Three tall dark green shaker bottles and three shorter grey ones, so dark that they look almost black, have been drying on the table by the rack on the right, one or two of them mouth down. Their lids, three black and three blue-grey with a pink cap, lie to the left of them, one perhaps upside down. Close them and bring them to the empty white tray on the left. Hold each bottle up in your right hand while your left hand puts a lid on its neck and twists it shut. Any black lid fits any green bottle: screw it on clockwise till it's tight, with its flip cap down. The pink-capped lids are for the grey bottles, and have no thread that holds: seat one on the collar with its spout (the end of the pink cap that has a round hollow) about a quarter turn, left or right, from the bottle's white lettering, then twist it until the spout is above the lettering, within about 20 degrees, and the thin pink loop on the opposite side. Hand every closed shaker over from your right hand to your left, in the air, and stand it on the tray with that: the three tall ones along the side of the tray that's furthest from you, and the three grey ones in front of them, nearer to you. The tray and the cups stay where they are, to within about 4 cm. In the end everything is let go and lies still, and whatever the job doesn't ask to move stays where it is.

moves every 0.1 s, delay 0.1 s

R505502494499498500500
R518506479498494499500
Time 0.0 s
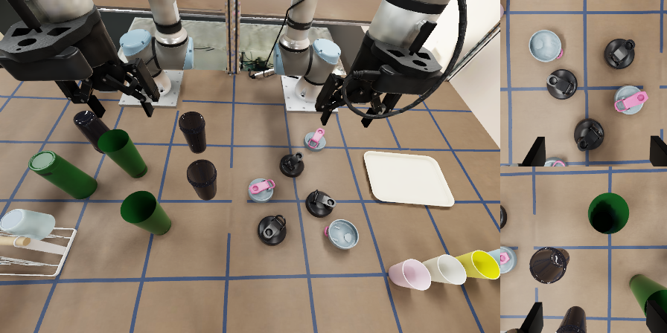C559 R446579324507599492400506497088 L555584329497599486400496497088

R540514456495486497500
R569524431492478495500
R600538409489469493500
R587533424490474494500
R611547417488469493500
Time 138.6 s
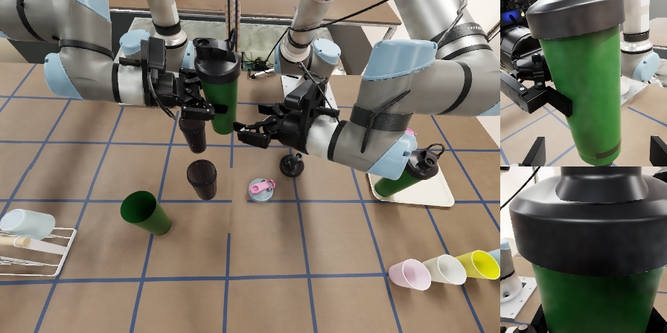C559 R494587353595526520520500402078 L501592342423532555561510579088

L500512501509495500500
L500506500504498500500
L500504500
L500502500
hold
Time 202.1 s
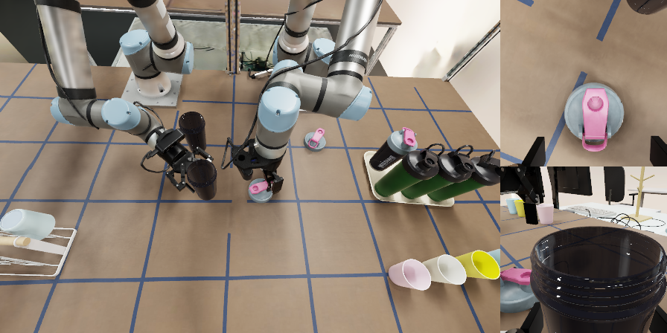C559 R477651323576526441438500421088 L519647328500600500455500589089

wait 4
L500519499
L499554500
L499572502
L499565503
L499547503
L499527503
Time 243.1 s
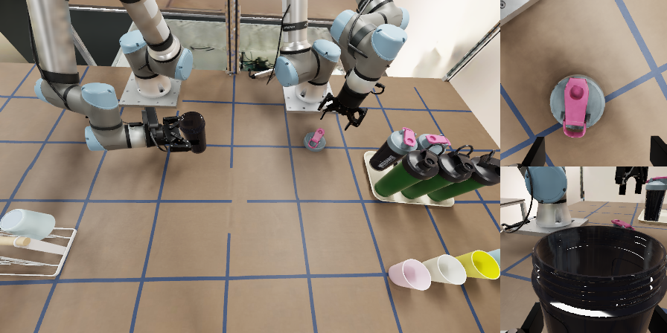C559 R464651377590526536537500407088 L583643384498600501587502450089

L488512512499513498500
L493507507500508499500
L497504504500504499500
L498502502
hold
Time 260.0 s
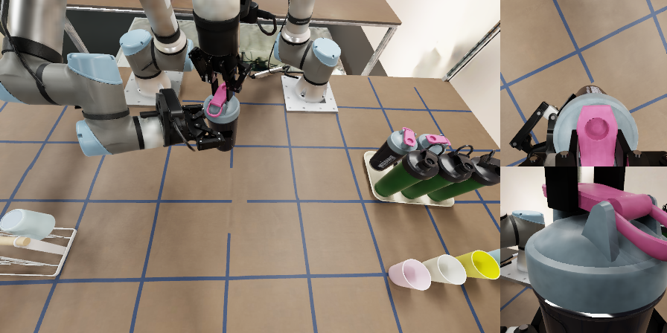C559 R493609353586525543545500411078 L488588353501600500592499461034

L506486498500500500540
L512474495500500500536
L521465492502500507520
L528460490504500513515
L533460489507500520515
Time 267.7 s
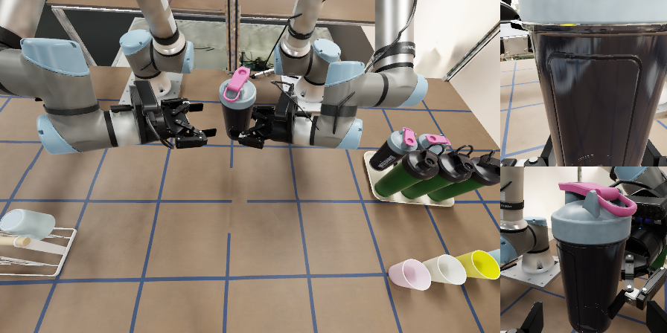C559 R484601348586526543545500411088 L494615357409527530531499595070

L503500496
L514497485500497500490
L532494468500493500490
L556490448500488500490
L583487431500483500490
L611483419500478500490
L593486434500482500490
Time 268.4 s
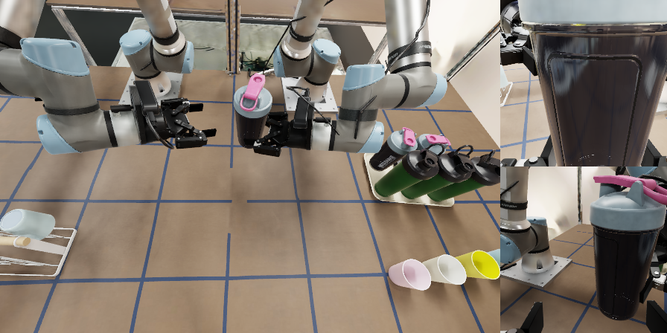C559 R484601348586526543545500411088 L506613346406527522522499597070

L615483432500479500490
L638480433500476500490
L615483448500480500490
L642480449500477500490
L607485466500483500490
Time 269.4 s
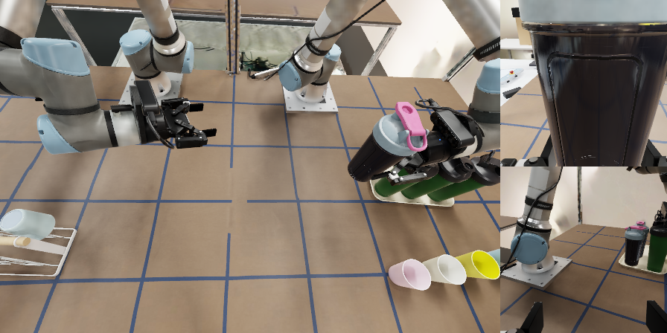C559 R484601348586526543545500411088 L578602317406527481480499598070

L607485501500484500490
L636480513500479500490
L604485513500484500490
L630481526499479500490
L599486522499484500490
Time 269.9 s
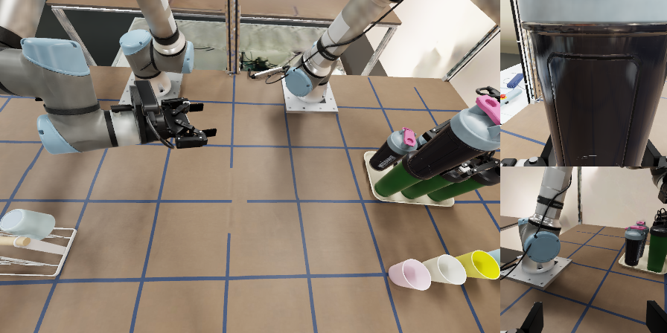C559 R484601348586526543545500411088 L615596318411527462461499592070

L620482536499480501490
L632479550499478501490
L607482543500482501490
L612481554499481500490
L606481559499481500490
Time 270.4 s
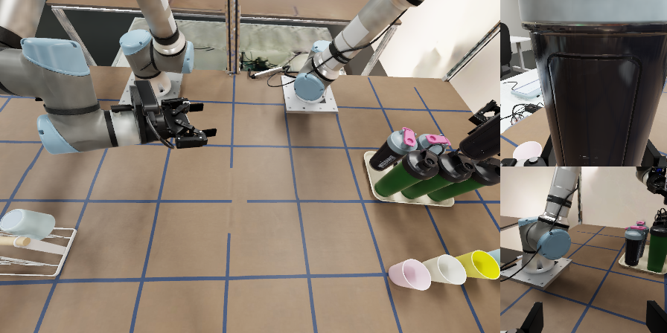C559 R484601348586526543545500411088 L650591330421527445443500582070

L602482563499482500490
L589483559499483500490
L567487548500487500490
L544492532500491500490
L526496519500495500490
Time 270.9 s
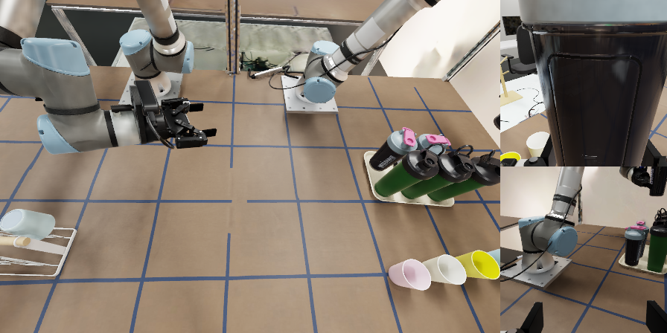C559 R484601348586526543545500411088 L678585347432526432429501571070

L514499510
L507500504
L504500502
L502501501
L502501500
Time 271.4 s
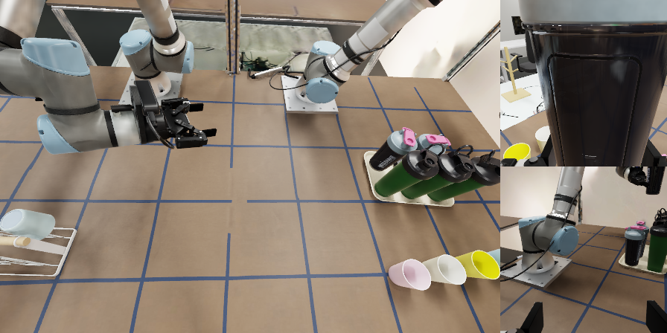C559 R484601348586526543545500411088 L682585350434526429427501568070

hold
hold
hold
L502509500
L509532500
L518568502
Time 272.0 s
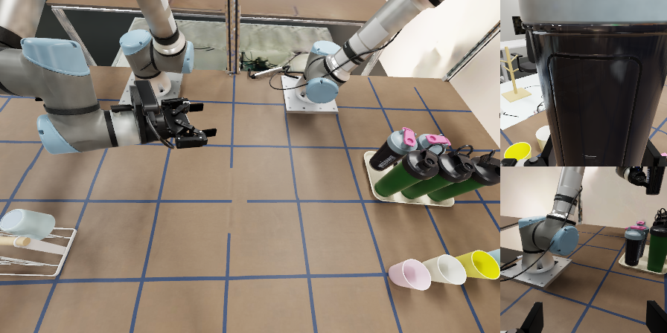C559 R484601348586526543545500411088 L683585350434526429427501568070

L525607504
L526641507
L519618506
L512633509
L503638511
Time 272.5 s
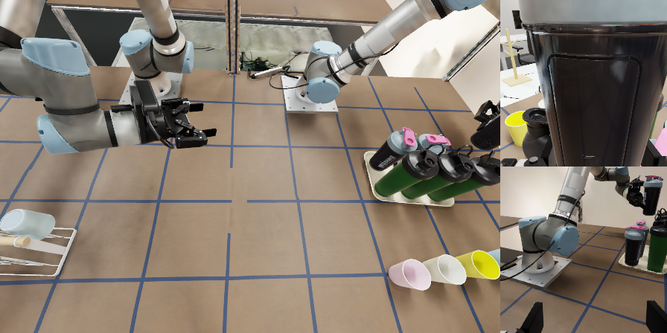C559 R484601348586526543545500411088 L690615351434526429427501568070

L499610510
L493612511
L488601511
L487584509
L489560507
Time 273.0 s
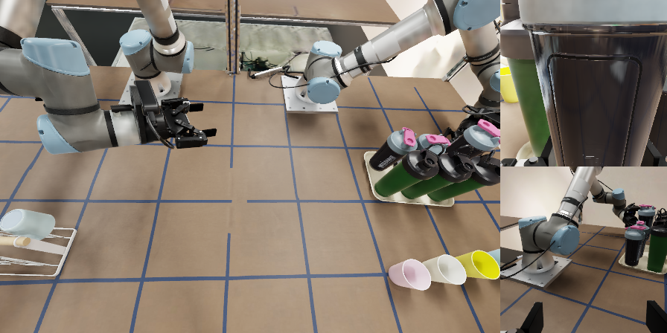C559 R484601348586526543545500411088 L690650354434526429427501568070

L492537504
L495520503
L497509501
L499504501
hold
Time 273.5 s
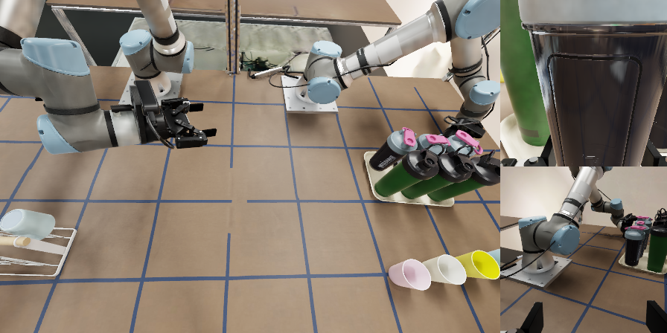C559 R484601348586526543545500411088 L687663356434526429427501568070

L500497500
L501496500
L501496500
L501496500
L501497499
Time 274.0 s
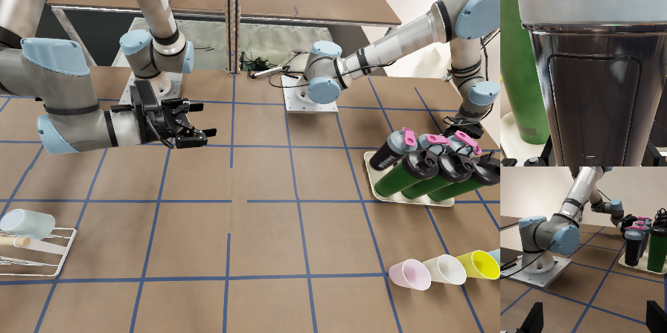C559 R484601348586526543545500411088 L687663356434526429427500568070

L502497499
L501498499
hold
hold
hold
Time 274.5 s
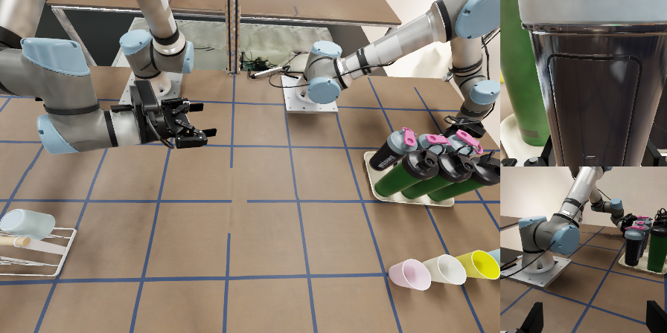C559 R484601348586526543545500411088 L688662356434526429427501568070

hold
L499501500500500501519
L499501500500500501519
L499501500500500501519
L500501500500500500519
L508492509500500500519
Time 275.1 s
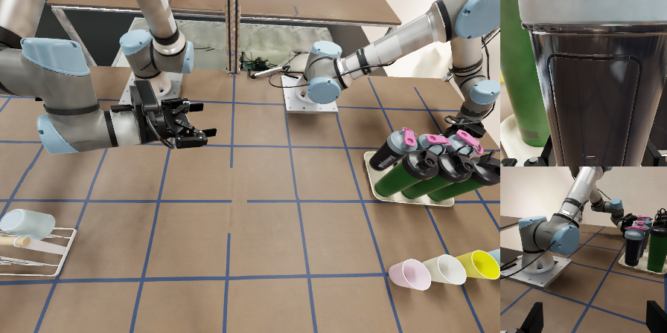C559 R484601348586526543545500411088 L688662356434526429427501568077

L517484518
L528469530501500499500
L536457539
L540445543505500495500
L541438544508500492500
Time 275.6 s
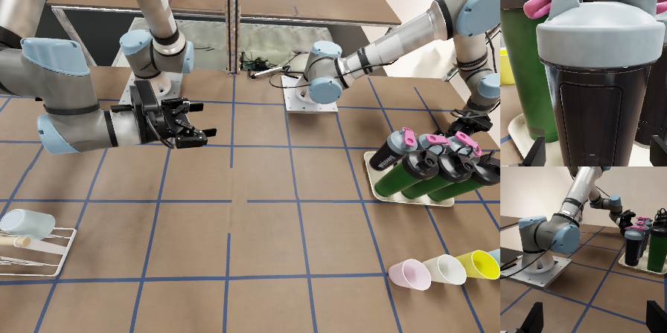C559 R484601348586526543545500411088 L693656361434526430427500568088

L538431542511500490500
L536427539512500488500
L526442529510500491500
L517459520507500493500
L509476512504500496500
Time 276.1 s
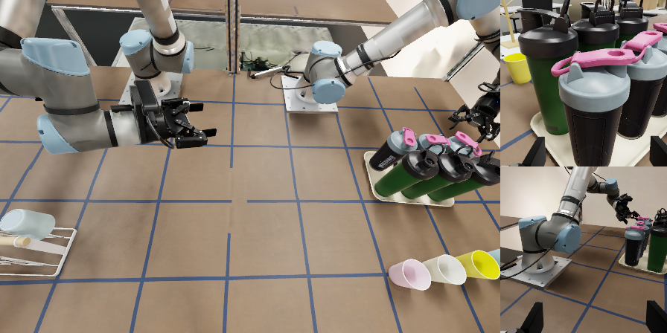C559 R484601348586526543545500411088 L704637373437539433427500569088

L505487506
L503493504
L502496502
L501498502
hold
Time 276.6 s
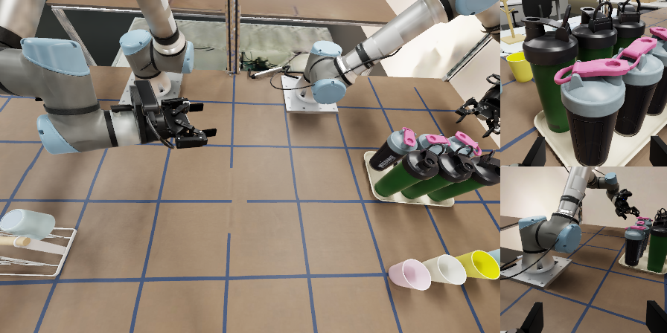C559 R484601348586526543545500411088 L706633375438542434427500569088

hold
hold
hold
hold
hold
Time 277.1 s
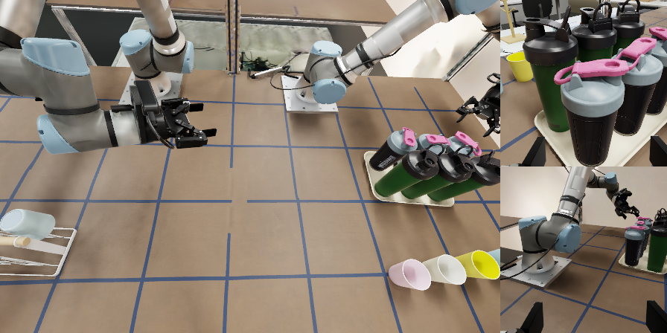C559 R484601348586526543545500411088 L706632375438542434427500569088

hold
hold
hold
hold
hold
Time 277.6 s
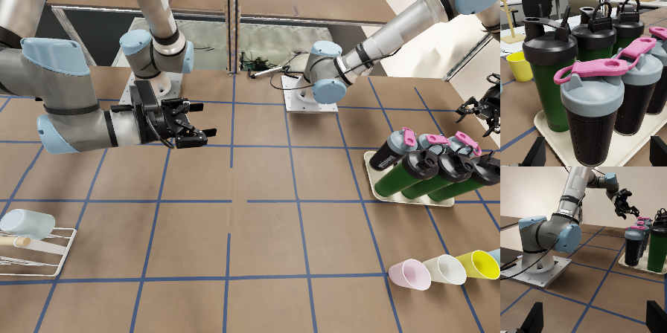C559 R484601348586526543545500411088 L706633375438542434427501569088

hold
hold
hold
hold
hold
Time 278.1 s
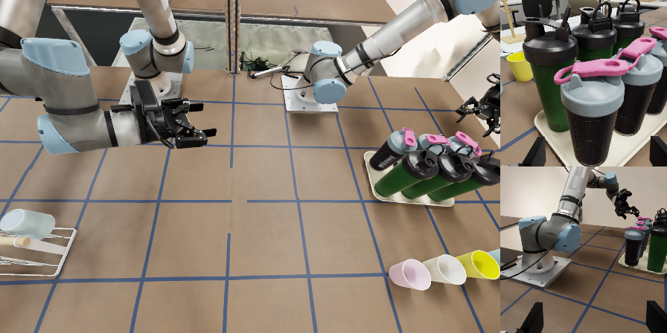C559 R484601348586526543545500411088 L706633375438542434427501569088

done
